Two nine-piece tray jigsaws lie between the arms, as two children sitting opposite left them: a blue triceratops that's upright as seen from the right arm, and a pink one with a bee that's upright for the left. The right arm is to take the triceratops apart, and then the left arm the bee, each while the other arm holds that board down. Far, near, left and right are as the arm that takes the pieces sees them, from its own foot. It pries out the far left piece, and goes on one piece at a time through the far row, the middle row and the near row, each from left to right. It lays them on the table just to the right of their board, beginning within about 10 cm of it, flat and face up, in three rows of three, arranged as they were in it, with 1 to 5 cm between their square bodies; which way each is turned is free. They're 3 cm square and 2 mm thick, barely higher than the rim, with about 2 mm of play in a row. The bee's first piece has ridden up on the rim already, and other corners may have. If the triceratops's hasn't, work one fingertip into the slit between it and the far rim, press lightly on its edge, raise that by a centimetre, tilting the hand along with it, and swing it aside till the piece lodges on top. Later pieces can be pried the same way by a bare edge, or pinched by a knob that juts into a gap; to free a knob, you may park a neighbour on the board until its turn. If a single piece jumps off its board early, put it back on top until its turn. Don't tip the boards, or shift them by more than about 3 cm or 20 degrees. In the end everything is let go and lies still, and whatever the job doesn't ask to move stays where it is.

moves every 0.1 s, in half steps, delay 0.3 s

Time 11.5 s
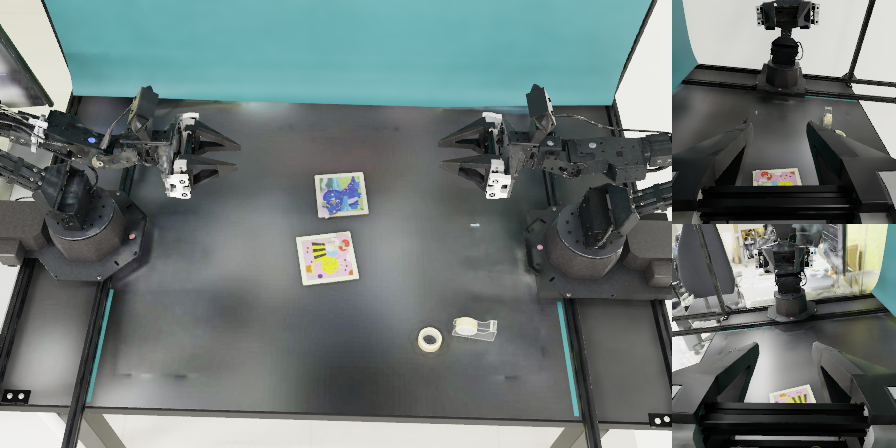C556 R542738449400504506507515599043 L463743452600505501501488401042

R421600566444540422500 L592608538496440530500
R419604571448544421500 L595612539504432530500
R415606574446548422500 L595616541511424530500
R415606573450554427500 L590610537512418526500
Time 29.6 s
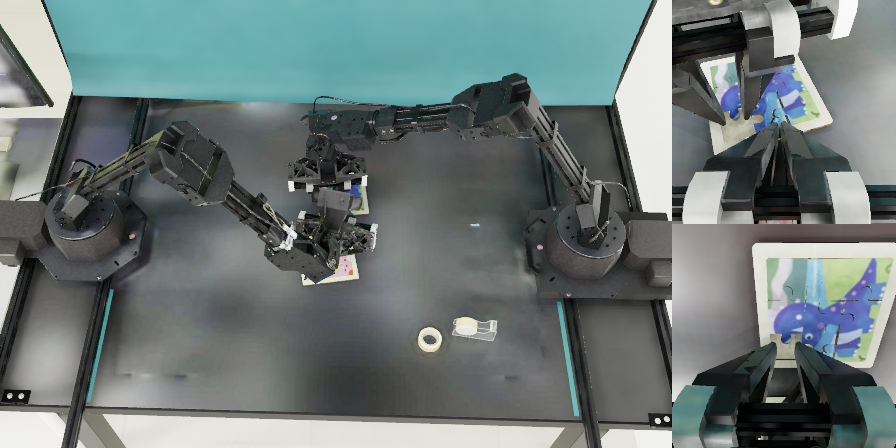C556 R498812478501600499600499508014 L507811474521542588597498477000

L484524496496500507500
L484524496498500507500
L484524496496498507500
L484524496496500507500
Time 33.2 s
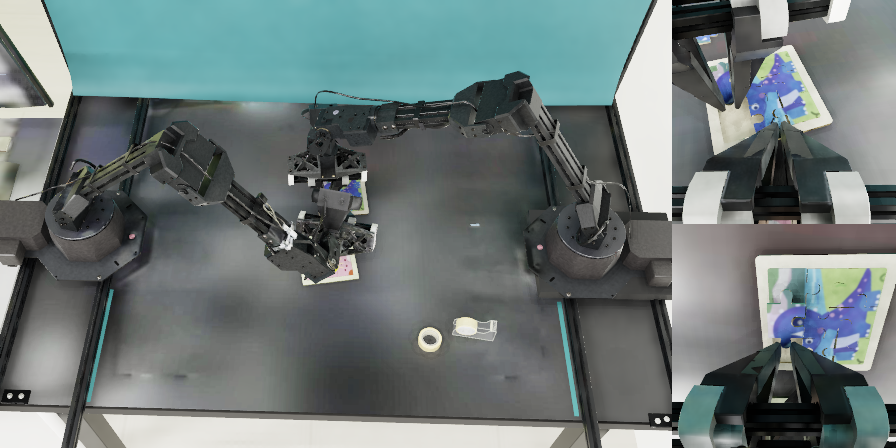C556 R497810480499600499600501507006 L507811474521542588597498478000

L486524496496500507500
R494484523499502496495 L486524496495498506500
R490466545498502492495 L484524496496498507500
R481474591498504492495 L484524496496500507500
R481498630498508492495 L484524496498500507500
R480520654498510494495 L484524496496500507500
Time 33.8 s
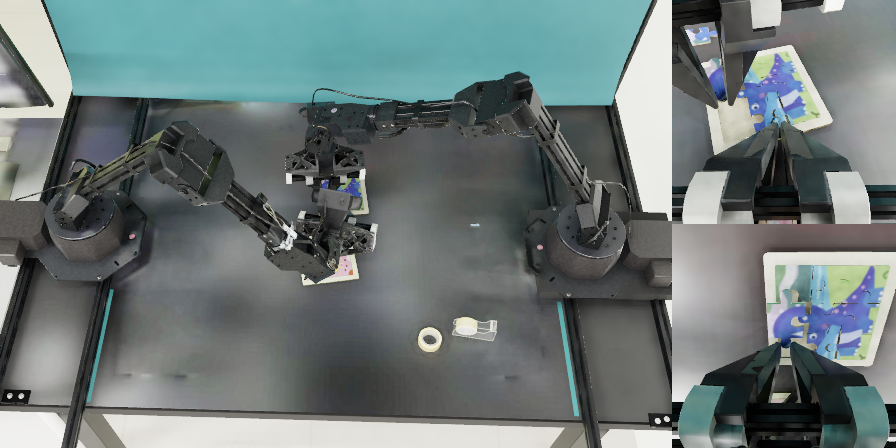C556 R496807480499600500600501509006 L507811474521542588597498478000

R479530658498510494495 L486524496496500507500
R484544625498508494495 L486524496496500507500
R492550594499506496495 L486524496495498506500
R499550548 L484524496496498507500
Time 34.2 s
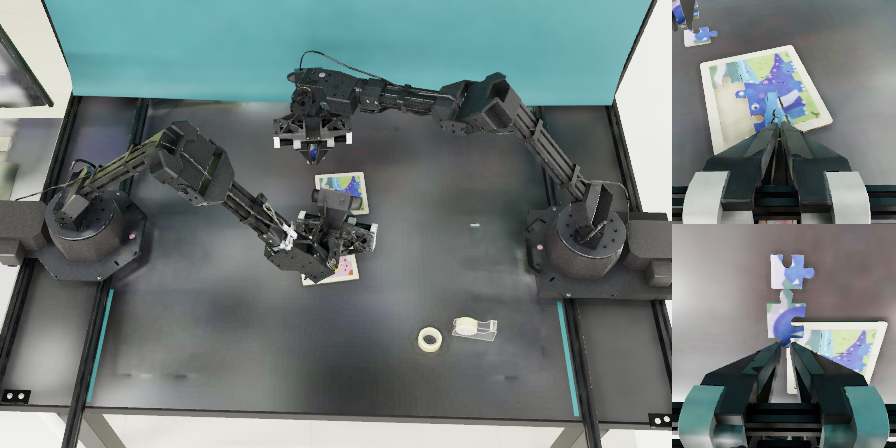C556 R490803501500600499600500507006 L507811474521542588597498478000

R507550517 L484524496496498507500
R507540502 L484524496496498507500
R509534502 L484524496498500507500
R507518502 L484522496498500507500
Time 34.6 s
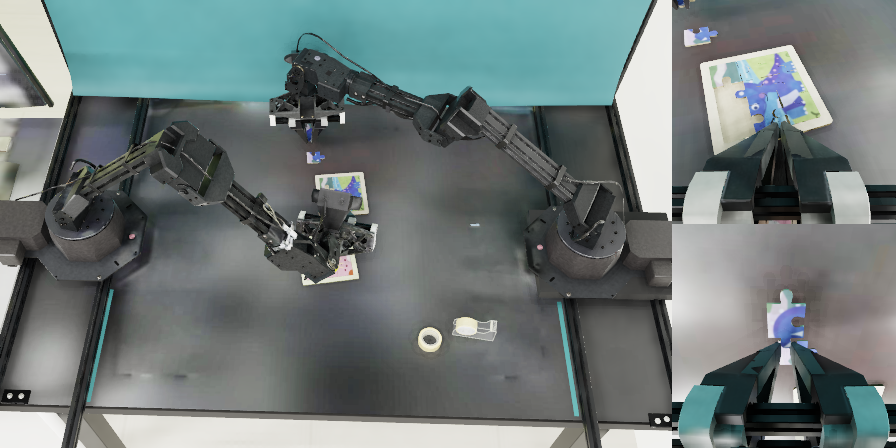C556 R488808515501600499600499504006 L507811474521542588597498478000

R507510504 L484524496496500507500
R507508504 L486524496496500507500
R505506503 L486524496496500507500
R505504503 L486524496495498506500
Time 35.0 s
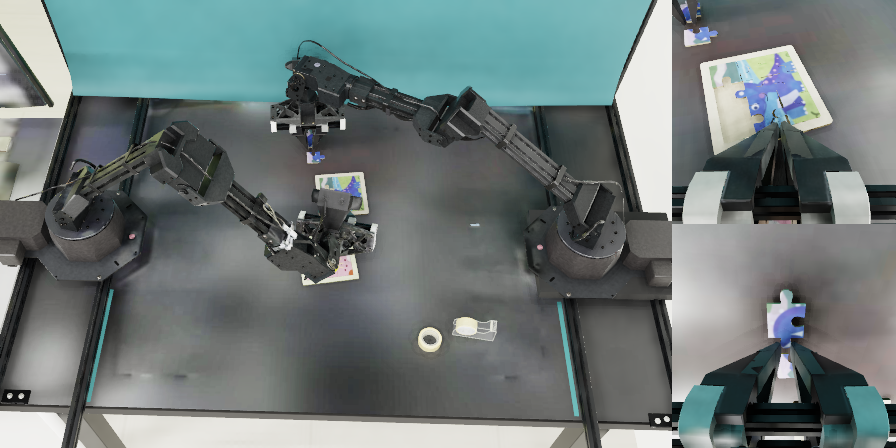C556 R488813515501600499600499504006 L507811474521542588597498478000

R505504503 L484524496496498507500
R505504503 L484524496496500507500
R504504501 L484524496498500507500
L484524496496500507500
L486524496496500507500
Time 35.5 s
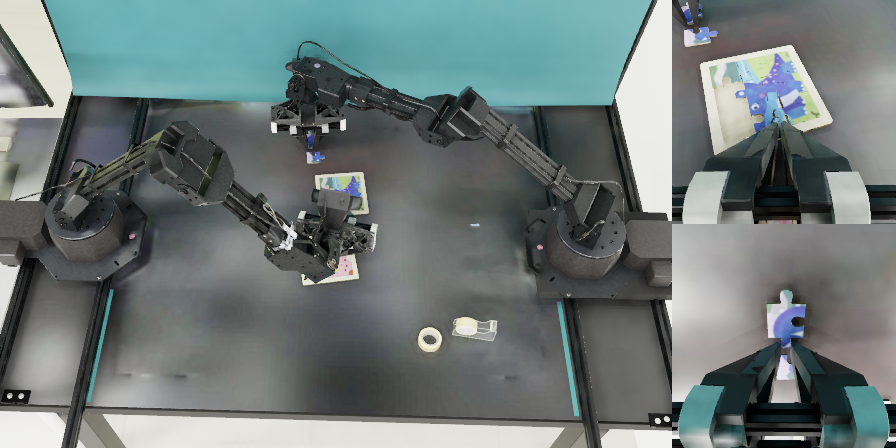C556 R489813515502600499600499504006 L507811474521542588597498478000

L486524496495498506500
L486524496496500507500
L484524496496500507500
R501500502500500500514 L484524496496500507500
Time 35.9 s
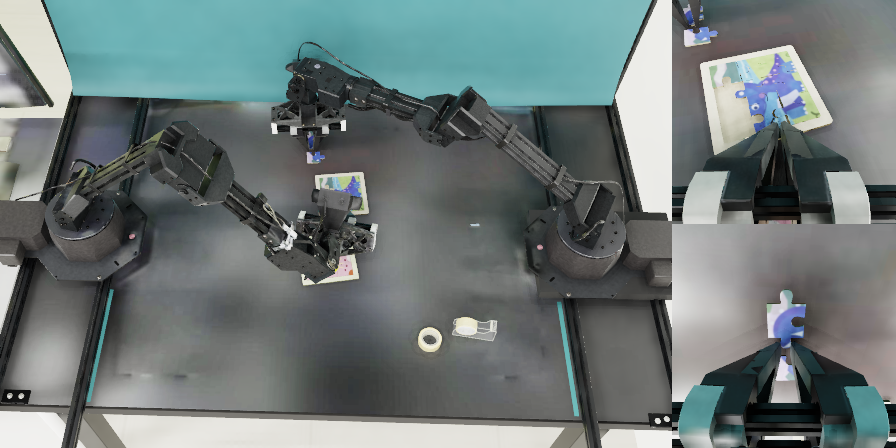C556 R489814515502600498600498504006 L507811474521542588597498478000

R501500502499500498508 L484524496496498507500
R501500502500500500505 L486524496496500507500
L484524496496498507500
R498506501 L484524496496498507500
R499504498 L484524496498500507500
R497490497 L484524496496498507500
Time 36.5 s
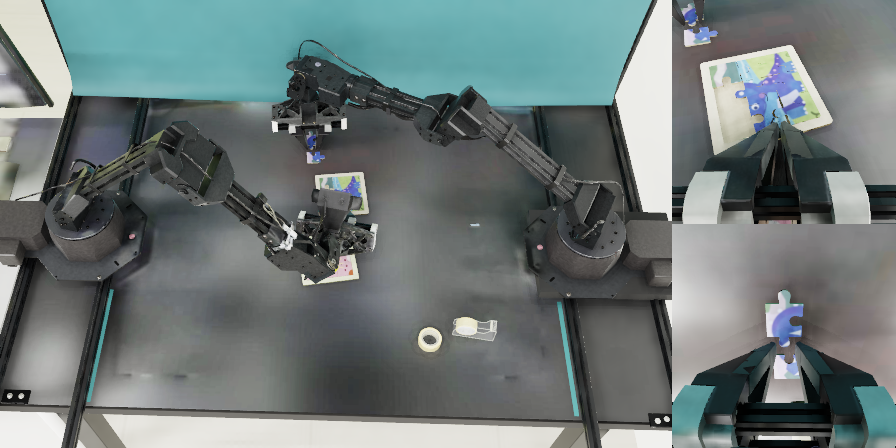C556 R489813515502600498600498504014 L507811474521542588597498478000

R493476498501500504500 L484524496496500507500
R497466488501468502500 L484524496498500507500
R501458475500436500500 L484524496496498507500
R507452444500410500500 L486522496495500506500
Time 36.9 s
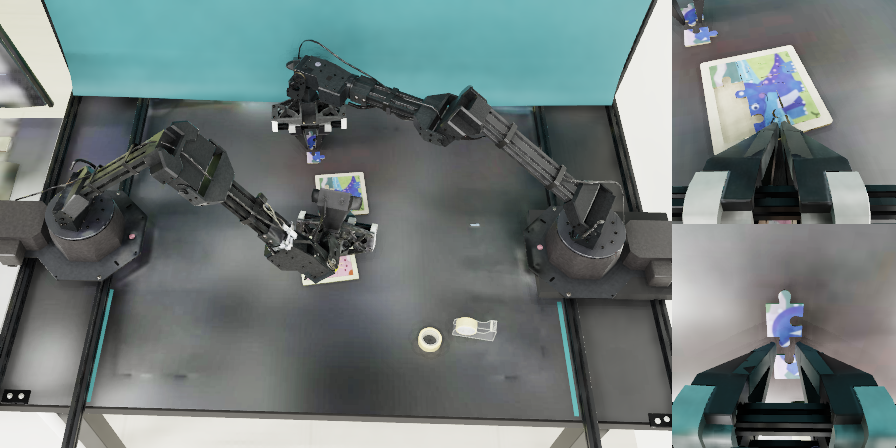C556 R489812515502600498600498504014 L507811474521542588597498478000

R512456419500398500500 L484524496496498507500
R514468398501390502500 L484524496496500507500
R517478387501384502500 L484524496498500507500
R520492390501386502500 L484524496496498507500
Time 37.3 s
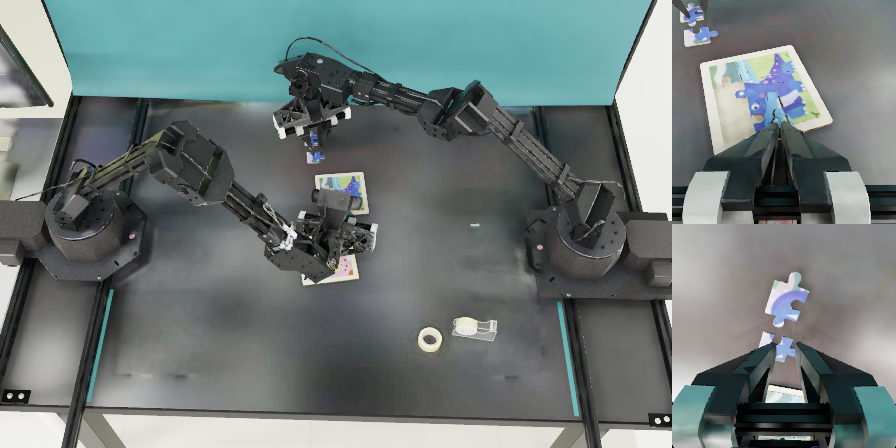C556 R492808512504600498590498543014 L507811474521542588597498478000

R522498398501390502500 L486524496496500507500
R519506422499400502500 L484522496495498506500
R514508442499408502500 L484524496496498507500
R512518461499446502500 L484524496496500507500
